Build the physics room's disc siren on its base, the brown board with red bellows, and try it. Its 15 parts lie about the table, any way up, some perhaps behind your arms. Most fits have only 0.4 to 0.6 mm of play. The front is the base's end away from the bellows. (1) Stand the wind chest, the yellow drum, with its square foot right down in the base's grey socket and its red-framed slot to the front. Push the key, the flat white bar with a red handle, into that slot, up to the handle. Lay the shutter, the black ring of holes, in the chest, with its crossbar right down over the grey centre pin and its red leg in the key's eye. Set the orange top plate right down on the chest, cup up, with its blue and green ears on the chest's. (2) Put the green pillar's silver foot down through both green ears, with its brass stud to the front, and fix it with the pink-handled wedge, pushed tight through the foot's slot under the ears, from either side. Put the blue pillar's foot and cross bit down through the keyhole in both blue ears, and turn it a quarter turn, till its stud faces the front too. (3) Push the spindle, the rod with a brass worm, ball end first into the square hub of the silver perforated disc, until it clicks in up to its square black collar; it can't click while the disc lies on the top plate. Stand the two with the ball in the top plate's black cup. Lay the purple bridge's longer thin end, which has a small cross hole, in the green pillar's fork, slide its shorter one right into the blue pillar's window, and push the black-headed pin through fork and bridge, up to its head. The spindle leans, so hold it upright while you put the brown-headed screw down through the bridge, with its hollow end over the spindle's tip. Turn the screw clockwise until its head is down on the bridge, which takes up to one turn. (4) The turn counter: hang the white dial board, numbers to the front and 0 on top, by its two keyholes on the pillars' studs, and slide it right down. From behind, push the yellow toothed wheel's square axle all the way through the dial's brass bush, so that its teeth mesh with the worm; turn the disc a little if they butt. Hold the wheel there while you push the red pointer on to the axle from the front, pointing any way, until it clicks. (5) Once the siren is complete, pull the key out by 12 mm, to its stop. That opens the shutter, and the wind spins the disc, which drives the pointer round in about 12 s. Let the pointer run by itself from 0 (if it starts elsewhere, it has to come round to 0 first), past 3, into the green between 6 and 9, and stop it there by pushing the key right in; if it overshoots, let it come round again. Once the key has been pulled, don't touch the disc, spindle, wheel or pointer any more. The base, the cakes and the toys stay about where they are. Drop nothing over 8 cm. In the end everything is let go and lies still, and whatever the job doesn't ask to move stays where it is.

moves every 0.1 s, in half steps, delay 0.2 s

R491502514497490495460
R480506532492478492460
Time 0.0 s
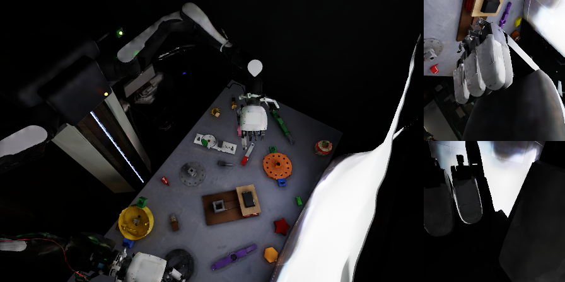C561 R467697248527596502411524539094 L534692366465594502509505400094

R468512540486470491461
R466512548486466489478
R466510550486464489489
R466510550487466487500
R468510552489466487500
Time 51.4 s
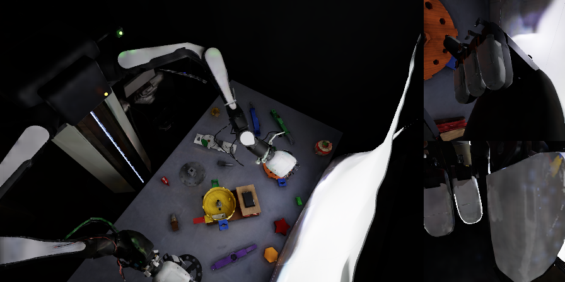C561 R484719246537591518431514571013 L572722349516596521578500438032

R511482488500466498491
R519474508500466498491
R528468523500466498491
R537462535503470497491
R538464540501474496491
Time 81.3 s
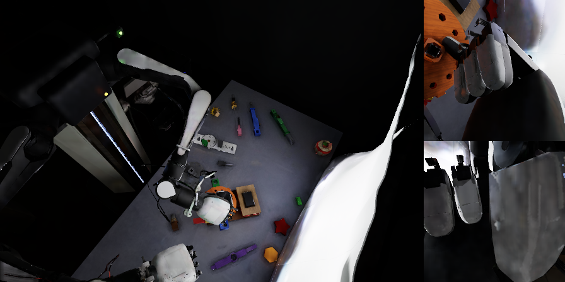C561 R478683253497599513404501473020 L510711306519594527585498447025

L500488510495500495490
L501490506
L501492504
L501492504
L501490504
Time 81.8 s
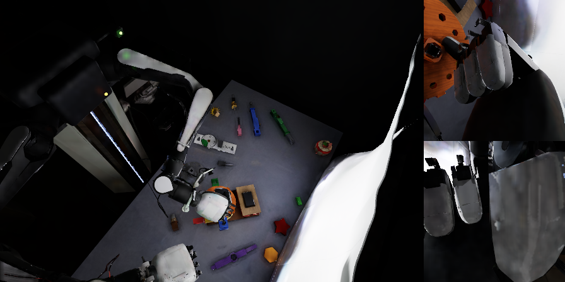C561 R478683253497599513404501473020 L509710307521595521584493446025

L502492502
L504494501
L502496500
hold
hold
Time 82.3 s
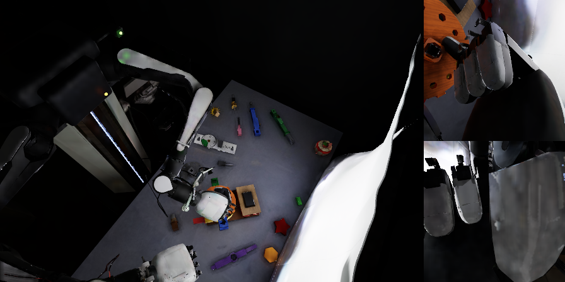C561 R478683253497599513404501473020 L509709307521595521584493447025

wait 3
L500502500505500497490
L500504500508500494490
L498510500505500495490
L494514499
L496514499
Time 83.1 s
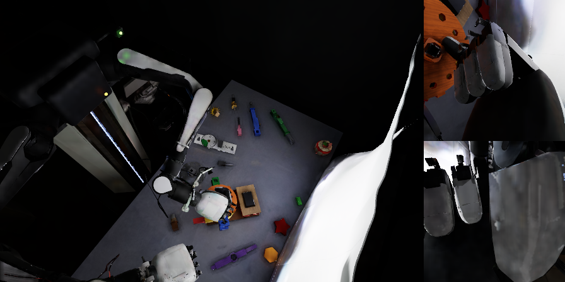C561 R478683253497599513404501473020 L510709307524594523584492447025

L498514500
L500510498
L498508498
L499506496
L499506494
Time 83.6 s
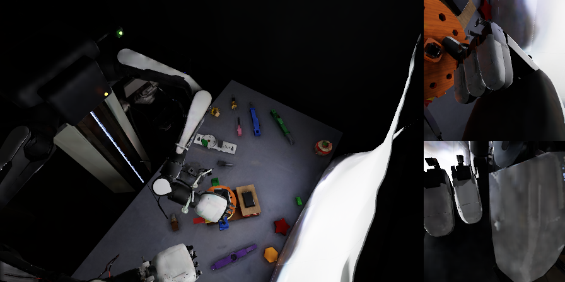C561 R478683253497599513404501473020 L510711307524594524584492447025

L499506494
L499504494
L499504494
L499506494
L499508496
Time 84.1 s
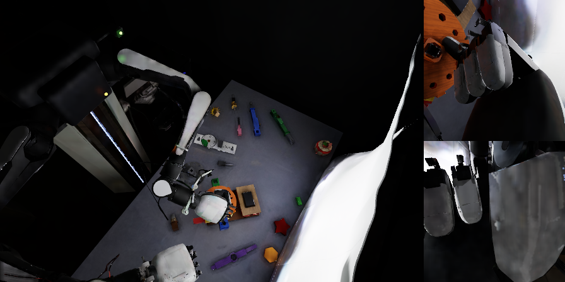C561 R478683253497599513404501473020 L510711307525594525584492447025

L498508498
L500510498
L500512498502502500490
L500514498
L500516500503502503490
L498514500
L498512500
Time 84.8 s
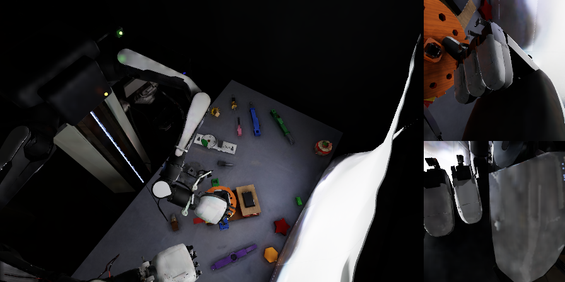C561 R478683253497599513404501473020 L510711307525593527584493446025

L498510500
L498510500
L498510500
L498510500
L500508500
L498506498
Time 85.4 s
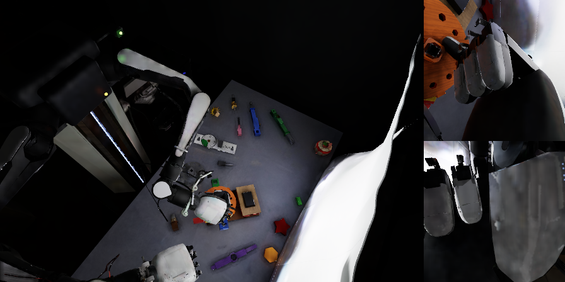C561 R478683253497599513404501473020 L510712307525593527584494446025

L498504498
L498504498
L500504498
L500504498
L500504500
L500504498
L498504498
L498504498
L498504498
L500504498
L500504500500500500514
L500504500500500500514
L500504498500500500512
L498504502502500502507
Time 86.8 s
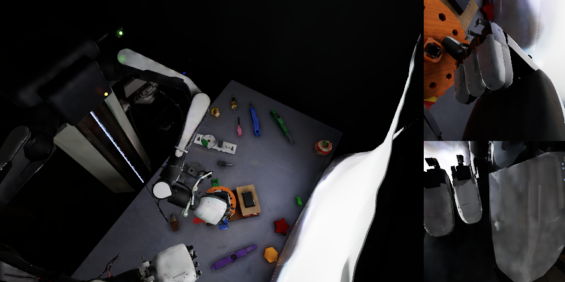C561 R478683253497599513404501473020 L510712306526593526584492446027

L497504503502500502506
L497504503502500502505
L495504503502500502505
L491486496
L488466491
L506450518496492499506
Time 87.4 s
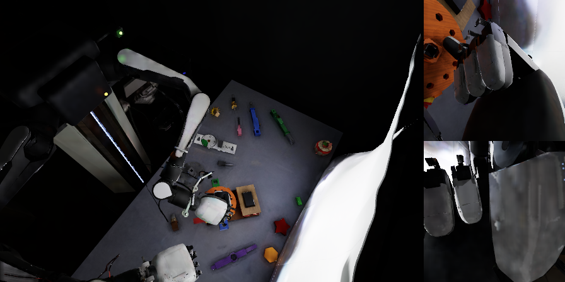C561 R478683253497599513404501473020 L510712306525593527584493446029

L529436544486484497506
L548450567485480494505
L564468580487476495505
L565482585489478495500
L549484565493484494500
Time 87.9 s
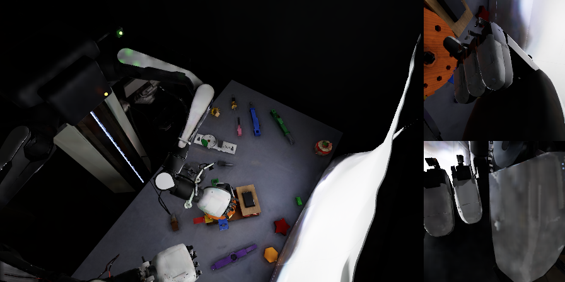C561 R478683253497599513404501473020 L514706314518597518589491455031

L549488563493484494500
L553494565491482494500
L555498572491482496500
L548492560495484495500
L548492560493486494500
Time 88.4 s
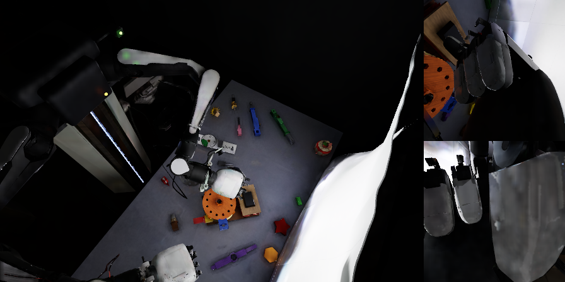C561 R478683253497599513404501473020 L523708328516598512594489467032

L551498563491484494500
L555504572491484496500
L548496560495486495500
L548494560495486495500
L552496561491484494500
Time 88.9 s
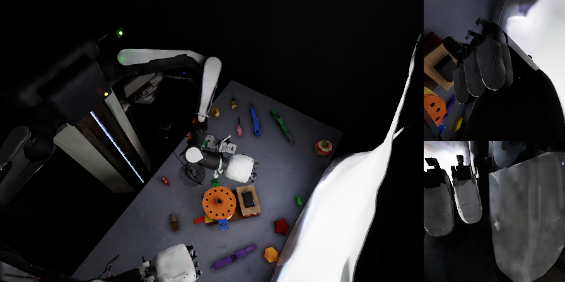C561 R478683253497599513404501473020 L531711338514599506597488477032

L556502568491484496500
L548494558495486495500
L550490559495486495500
L554490562491484494500
L560492571489482495500
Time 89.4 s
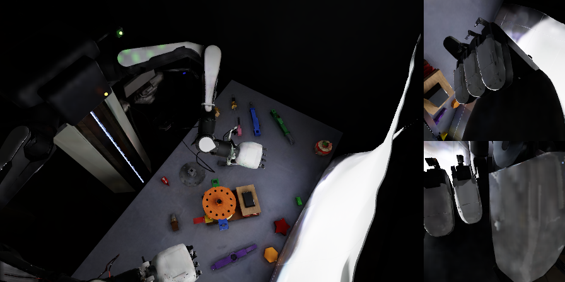C561 R478683253497599513404501473020 L540714349512599496598487488032

L552486561495486493500
L552480561495486495500
L554482562489484495500
L560482569486484497500
L551478563495486495500
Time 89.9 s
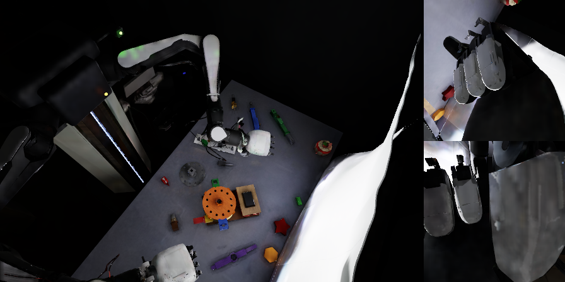C561 R478683253497599513404501473020 L548715358511598486599488498032

L551476565495484495500
L553478564491484496500
L557480573488484497500
L547478562495486495500
L547484564495486495500
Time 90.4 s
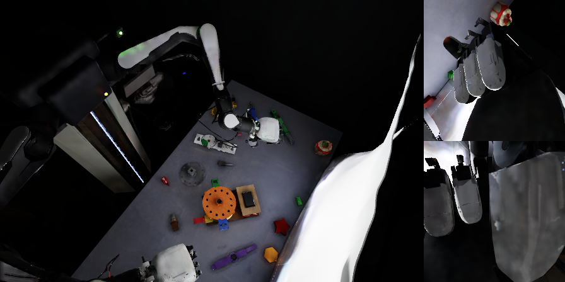C561 R478683253497599513404501473020 L559713372512596476599490511032

L549492565491486496500
L553496574490484498500
L543490561497488497500
L543496561497488495500
L544510559490488498500
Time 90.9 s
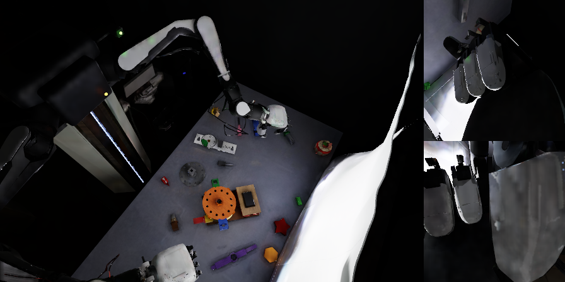C561 R478683253497599513404501473020 L567714383514594469597493522032

L547518570492488498500
L537508554498492498500
L533514551500494498500
L531524544496494499500
L528530548498494500500
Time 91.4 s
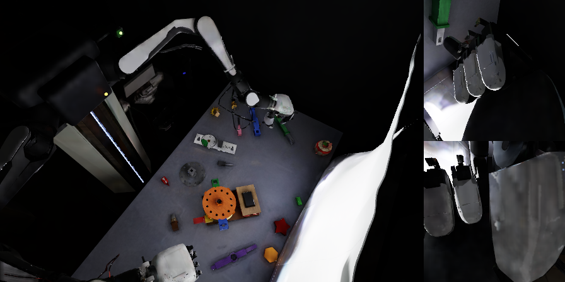C561 R478683253497599513404501473020 L576717395517590460595496532032

L524522536500496498500
L520518529502498498500
L515516522502498500500
L514514520502500498500
L513510515500500498500
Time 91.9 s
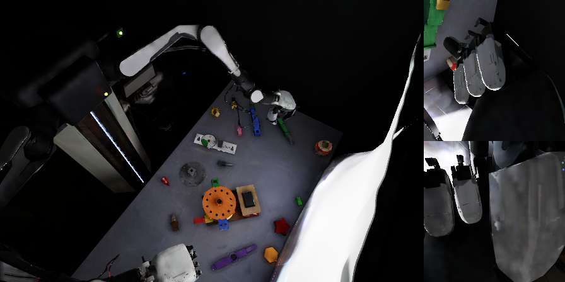C561 R478683253497599513404501473020 L581723403517588456593500537032

L509510514
L510508510502500498500
L510508510
L510508510
L508506510503500497500
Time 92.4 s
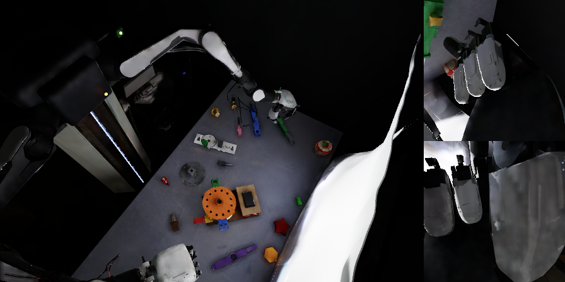C561 R478683253497599513404501473020 L582725406518587454592502539032

L507504506
L505502503
L504498501505502497500
hold
L504498499
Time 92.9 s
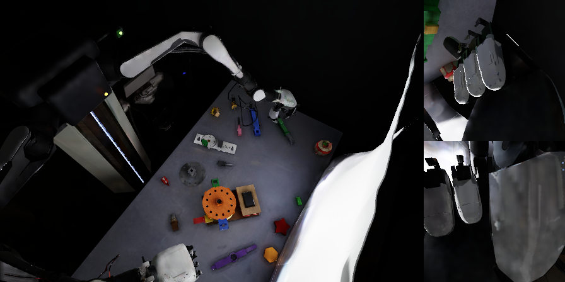C561 R478683253497599513404501473020 L583727407518586453592502540032

L504496501
hold
hold
hold
hold
hold
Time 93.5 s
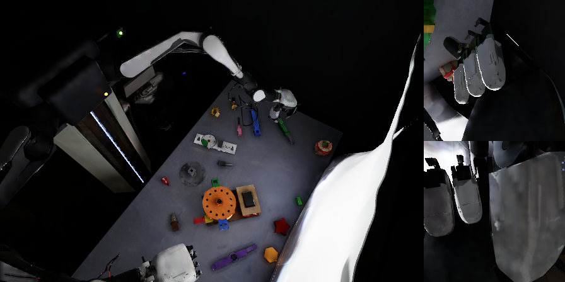C561 R478683253497599513404501473020 L584726408519587454592500539032

L504512491500502500500
L506524483502504500500
L503536478
L501540476
L501534480
L500530484
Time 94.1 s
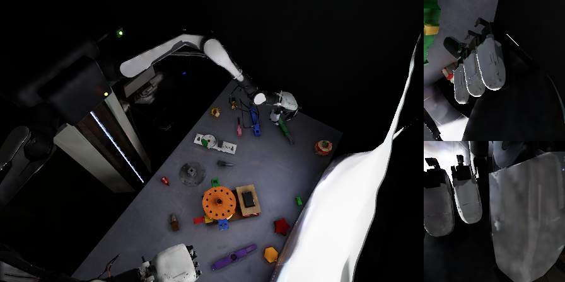C561 R478683253497599513404501473020 L585731404519588456593499537032

L498524491
L499520496
L498512498
L498506500
L498504502500500502467
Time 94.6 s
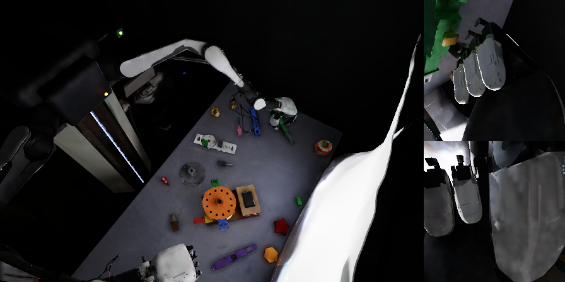C561 R478683253497599513404501473020 L586734403518588455593499537032

L500502502500500502467
L500502502500500500479
L500502502500500500488
L498502502500500500488
L498502500500500500488
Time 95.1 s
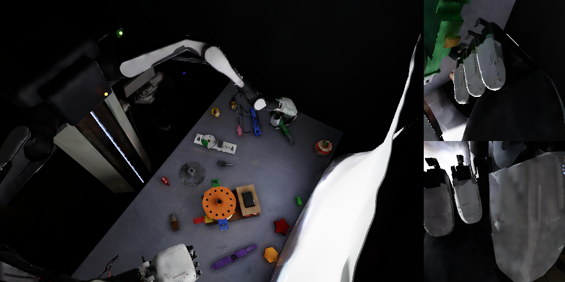C561 R478683253497599513404501473020 L585735403518587455593500537016

L498488500
L500474500
L500460500
L506446499
L511454505
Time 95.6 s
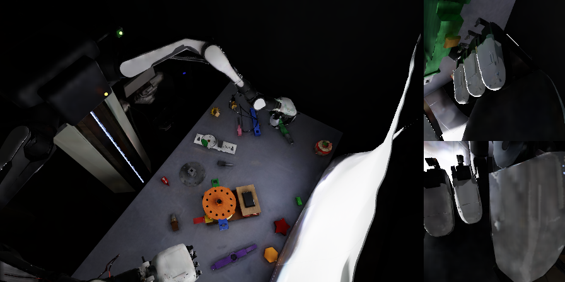C561 R478683253497599513404501473020 L584733402516588455593501536016

L513468505
L509484504
L506492501
L504494499
L502494498
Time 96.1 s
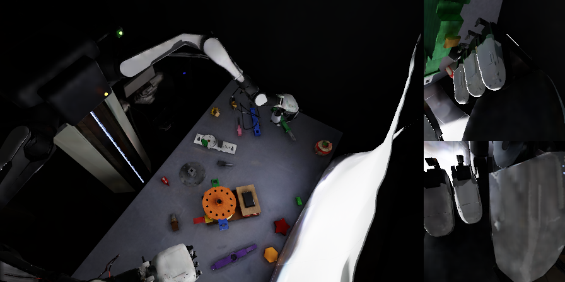C561 R478683253497599513404501473020 L585728403517588455593500537016

L502494500
L504494501
L503496503
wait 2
L489488487507506497490
L480478473512512492490
L466462451517518488490
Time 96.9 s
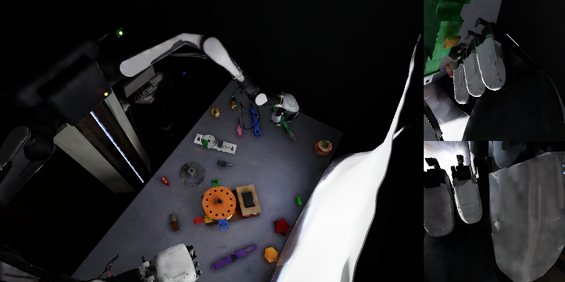C561 R478683253497599513404501473020 L585727403518588457593499536016

L456452443524522485490
L452450440524524483490
L453452444522522485490
L467468464515516489490
L465470463515516489490
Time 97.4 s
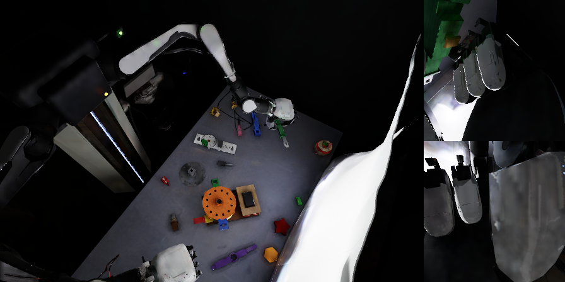C561 R478683253497599513404501473020 L575718390522594472597482516016

L456470461524522487490
L468476468513514489490
L459484464512516491490
L451480462524522487490
L444476456527526482490
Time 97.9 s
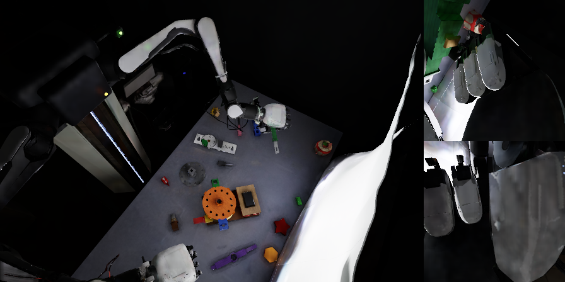C561 R478683253497599513404501473020 L567712383527595483596473500016

L437482451526528485490
L437484453528528486490
L436484450526528485490
L434484446526528485490
L433484444525528487490
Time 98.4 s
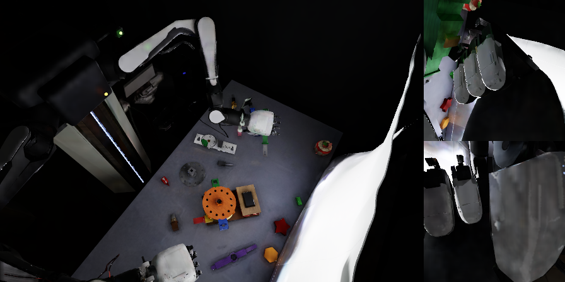C561 R478683253497599513404501473020 L554705374541591502587462468016

L436482438523526489490
L439478437523526489490
L456486451514520493490
L458486451512518492490
L454478448519520490490
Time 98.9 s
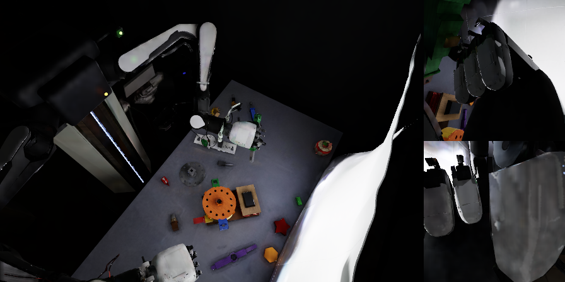C561 R478683253497599513404501473020 L543700364550586511575462446016

L460480450514518491490
L456482443513520495490
L454476442520522492490
L459478445514520493490
L456482441514520493490
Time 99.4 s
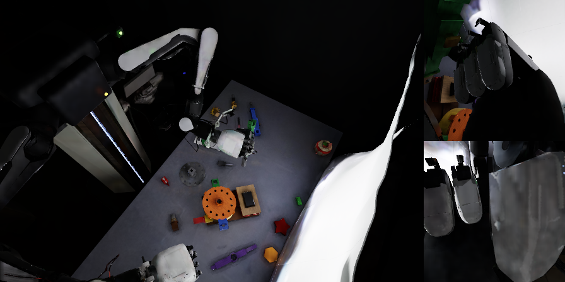C561 R478683253497599513404501473020 L534693354561577518562467429016

L452478440521522490490
L456482443513520495490
L452486442515522495490
L450482441523522491490
L458488449513518495490
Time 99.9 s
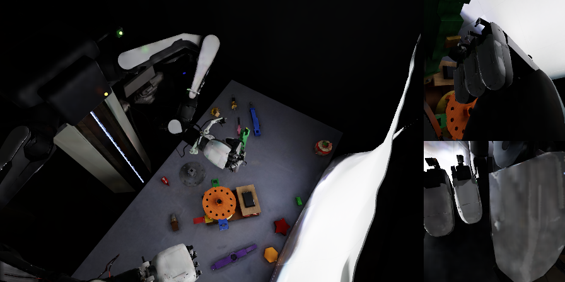C561 R478683253497599513404501473020 L527688344569569521550475417016

L449494445515522495490
L445490444523526489490
L456494457513520495490
L454500459513520497490
L455500463518518494490
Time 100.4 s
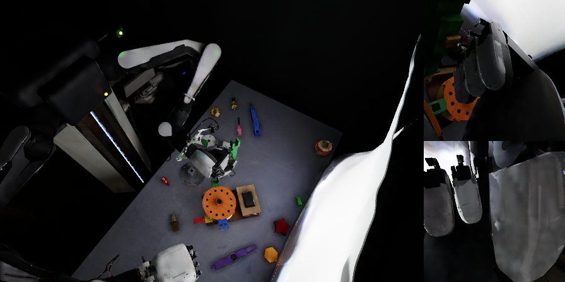C561 R478683253497599513404501473020 L517684333578559520533488407016

L457500463516518493490
L457504463513518497490
L462504471511516496490
L469504476509512496490
L474504480507510497490
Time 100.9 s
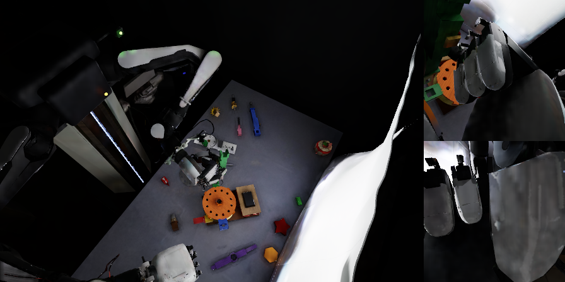C561 R478683253497599513404501473020 L510684328584551518522498403016

L477504484507508497490
L484508490504506499490
L489514493
L493516494
L495516495
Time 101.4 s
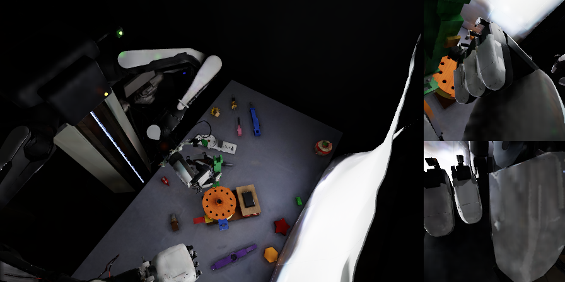C561 R478683253497599513404501473020 L507685326585550517519502402016

L495510495
L497504495
L497500495
L497500495
L497500495
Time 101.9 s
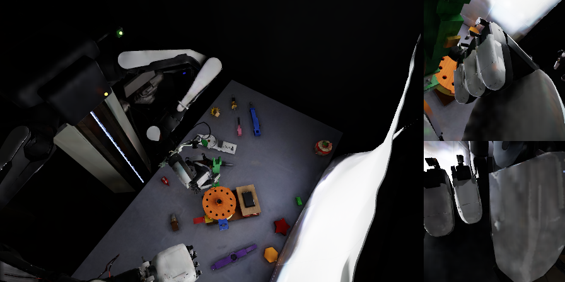C561 R478683253497599513404501473020 L506687326585550516518502402016

L497500495
L497500497
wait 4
L500504500
L500508500
L500508500500498500490
L500508502
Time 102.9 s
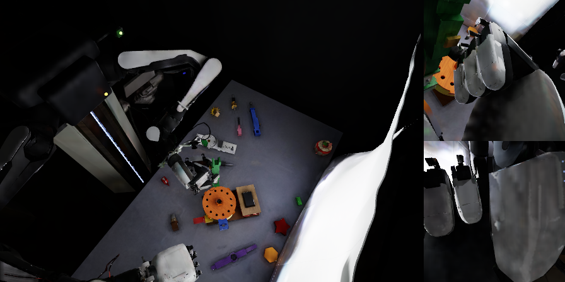C561 R478683253497599513404501473020 L506688325585549516517502402016

L500508500
L500508500
L500508500
L500508502
L500508502
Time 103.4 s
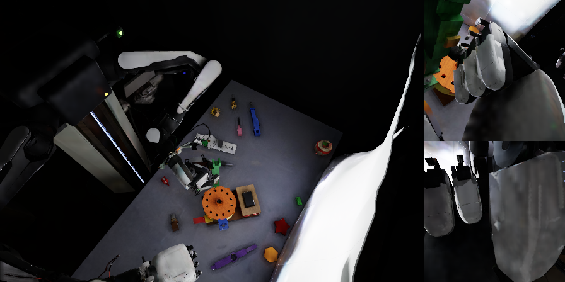C561 R478683253497599513404501473020 L506689325585549516518502402016

L502506500
L500508500
L500508500
L500506500
hold
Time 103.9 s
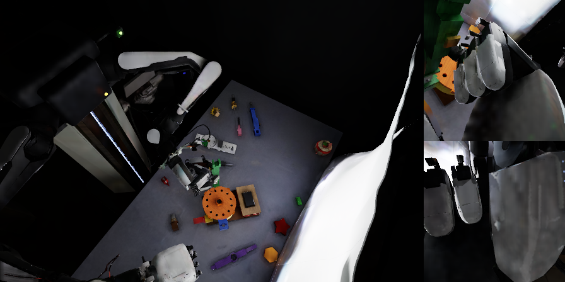C561 R478683253497599513404501473020 L506691325585549516518502402016

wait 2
L500506500
L502512500500498500490
L500518500
L500524500
L500534500
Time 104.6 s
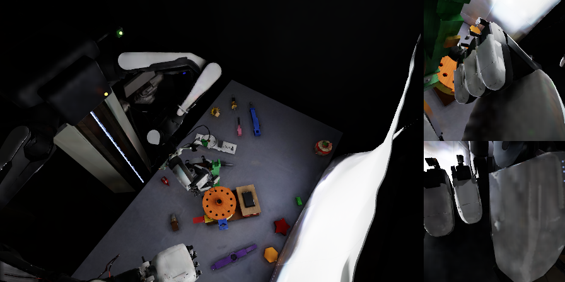C561 R478683253497599513404501473021 L506691325587547517519500402016

L500542500
L498530500
L496532499
L496538501503500507490
L496542501502500509490
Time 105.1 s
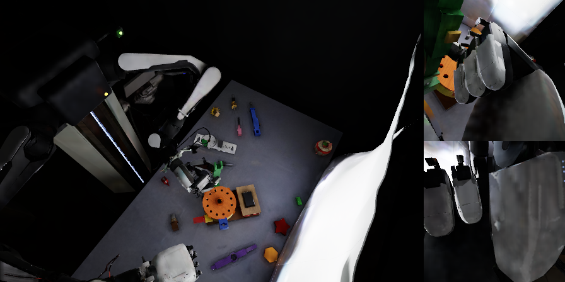C561 R478683253497599513404501473021 L507694325588545517520499402016

L494544501504502511490
L492546500506502512490
L490550500507502514490
L490554500507502516490
L490556500509504516490
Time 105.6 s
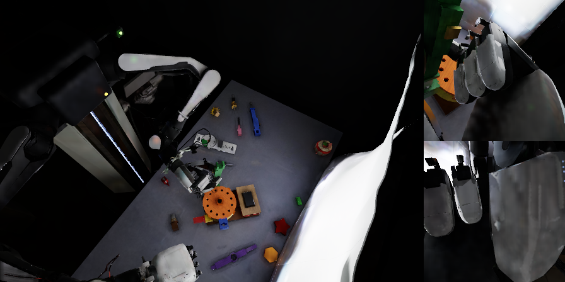C561 R478683253497599513404501473021 L508694325589542517521495402016

L488558499508504518490
L487560501508504518490
L487560501510504519490
L487558501510502521490
L487558501510502521490
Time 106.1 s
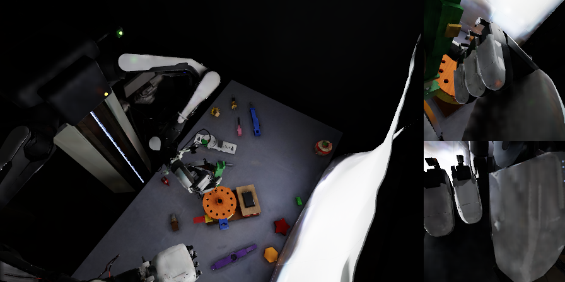C561 R478683253497599513404501473021 L508694325590540516520494402016

L487558501510504521490
L487558501510504521490
L487558501510504521490
L487558501510504521490
L487558501510504521490
L487558501510504521490
L487558501510504521490
L487558501509504523490
L487558501509504523490
L487558501510504521490
L500500500500500500490
hold
L498508500
L498508500
L500496500
L502482500
L504476501
L504470501
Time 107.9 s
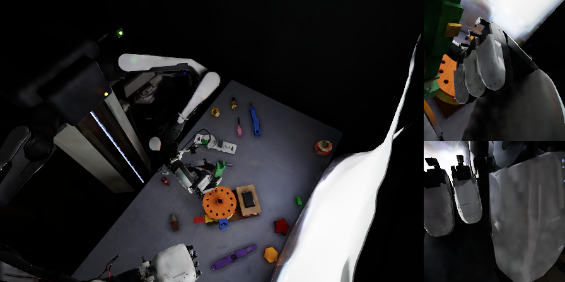C561 R478683253497599513404501473021 L508694325590541517521495402016

L499474504501496504490
L496478507502494509490
L495478505500496508490
L495482505500496508490
L492490506503496513490
